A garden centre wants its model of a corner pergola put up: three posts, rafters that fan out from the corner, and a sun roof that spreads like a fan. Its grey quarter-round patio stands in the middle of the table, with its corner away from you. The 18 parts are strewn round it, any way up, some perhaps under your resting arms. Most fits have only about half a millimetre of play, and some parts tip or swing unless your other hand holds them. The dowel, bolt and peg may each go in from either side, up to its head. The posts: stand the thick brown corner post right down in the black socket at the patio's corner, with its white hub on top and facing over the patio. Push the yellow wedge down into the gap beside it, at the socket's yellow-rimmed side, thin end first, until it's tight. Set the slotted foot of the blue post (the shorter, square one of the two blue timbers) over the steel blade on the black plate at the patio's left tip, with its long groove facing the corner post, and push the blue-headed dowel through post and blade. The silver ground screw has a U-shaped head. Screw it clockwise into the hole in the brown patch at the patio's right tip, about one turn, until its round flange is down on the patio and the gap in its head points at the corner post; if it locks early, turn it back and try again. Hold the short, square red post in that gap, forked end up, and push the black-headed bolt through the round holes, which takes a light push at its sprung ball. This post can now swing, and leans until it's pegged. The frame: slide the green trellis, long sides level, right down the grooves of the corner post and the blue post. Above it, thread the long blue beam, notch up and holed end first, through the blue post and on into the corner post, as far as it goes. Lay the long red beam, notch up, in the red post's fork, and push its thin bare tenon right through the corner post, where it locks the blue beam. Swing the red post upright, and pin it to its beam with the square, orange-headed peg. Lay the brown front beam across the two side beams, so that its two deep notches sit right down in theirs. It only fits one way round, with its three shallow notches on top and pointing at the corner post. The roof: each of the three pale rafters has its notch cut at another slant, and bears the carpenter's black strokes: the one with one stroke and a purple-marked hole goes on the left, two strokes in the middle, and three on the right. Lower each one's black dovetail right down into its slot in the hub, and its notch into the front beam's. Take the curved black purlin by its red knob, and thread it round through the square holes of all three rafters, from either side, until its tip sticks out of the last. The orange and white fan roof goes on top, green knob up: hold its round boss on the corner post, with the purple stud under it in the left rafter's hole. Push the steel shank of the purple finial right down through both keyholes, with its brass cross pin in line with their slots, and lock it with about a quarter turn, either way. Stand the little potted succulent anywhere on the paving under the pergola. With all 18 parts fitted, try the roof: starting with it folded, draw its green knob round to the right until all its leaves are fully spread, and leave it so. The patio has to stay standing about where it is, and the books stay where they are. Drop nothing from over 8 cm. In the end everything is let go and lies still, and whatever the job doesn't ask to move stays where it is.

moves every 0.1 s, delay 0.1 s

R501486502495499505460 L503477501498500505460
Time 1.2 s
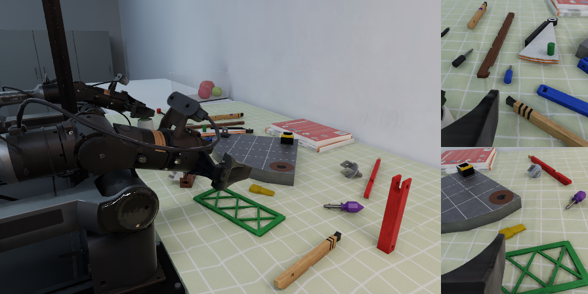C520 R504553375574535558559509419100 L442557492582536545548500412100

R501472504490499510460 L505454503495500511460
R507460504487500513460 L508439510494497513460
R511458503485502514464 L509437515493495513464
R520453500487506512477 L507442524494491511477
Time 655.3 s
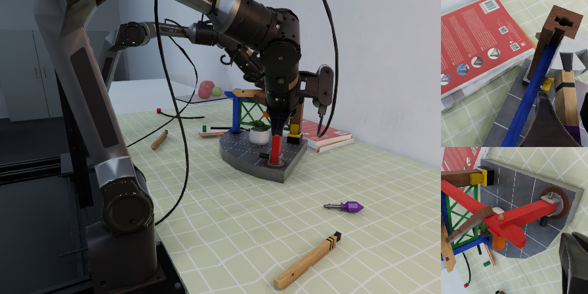C520 R534543407519571568480571432000 L543539472570571496494500400028

L482475512494494499500
L490477522489489499500
L496480530484485499500
L497480532482483499500
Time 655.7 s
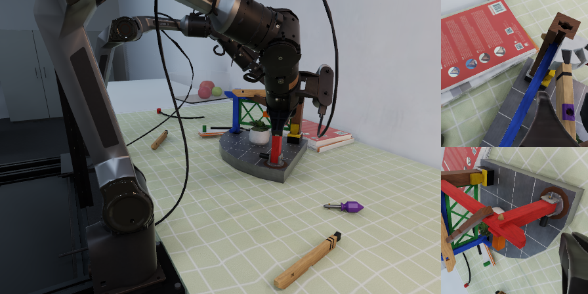C520 R534543407519571568480571432000 L539532476571570496500493400028

L498477531481483498500
L498478529481484497500
L497478529481485497500
L497479529480485497500
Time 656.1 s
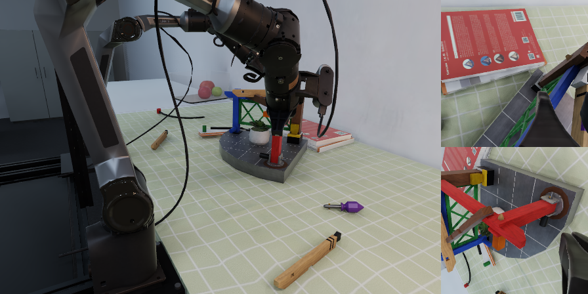C520 R534543407519571568480571432000 L539525488574567496519474405028

L496479529480485497500
L495480529480485497500
L494482529480486498500
L494483528479487498500
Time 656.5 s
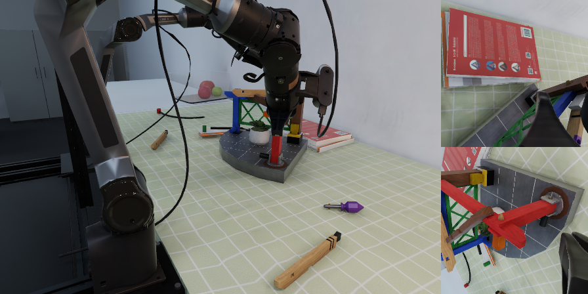C520 R534543407519571568480571432000 L538517498577563496533454418028

L494487527479487499500
L493491525479487499500
L494499522478488501500
L495505519478489502500
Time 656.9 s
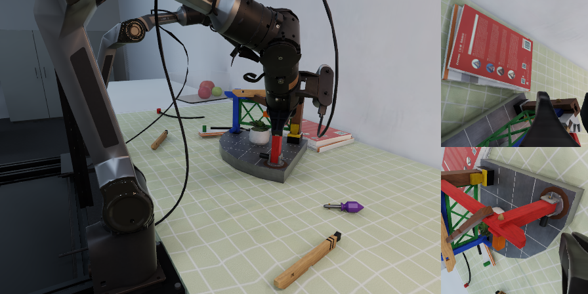C520 R534543407519571568480571432000 L537513509579561495544437437028

L496515515478490505500
L497523512478491506500
L497531507478492509500
L497537504479492510500
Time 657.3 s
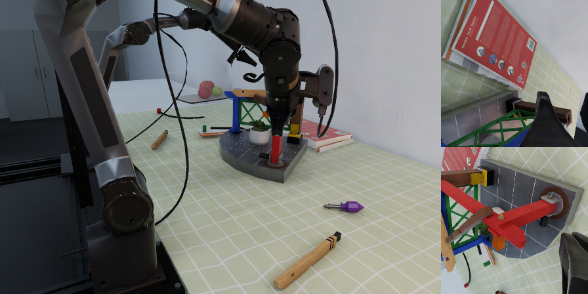C520 R534543407519571568480571432000 L536518516578562491554426459028

L497544500480493512500
L496547497480494513500
L497536497485496510500
L495535495486496511500
